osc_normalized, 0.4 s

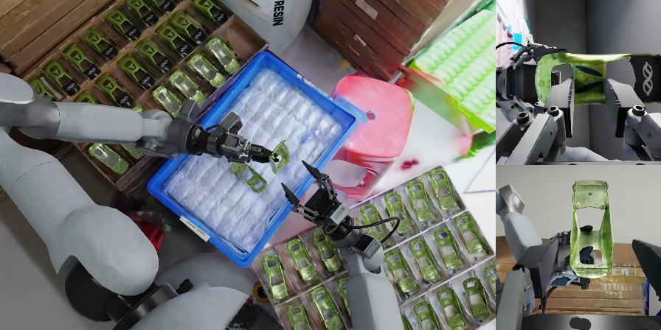R 358 157 360, -6 84 54, 100 8 0, 67. L 348 215 377, 50 -85 19, -1 21 98, 27. Camera 150 85 1244, 16 17 -97, 73 -69 0

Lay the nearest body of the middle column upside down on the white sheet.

[-0.013, 0.211, 0.126, -0.005, -0.001, 0.004, -0.38, 0.000, 0.000, 0.000, 0.000, 0.000, 0.000, 0.66]
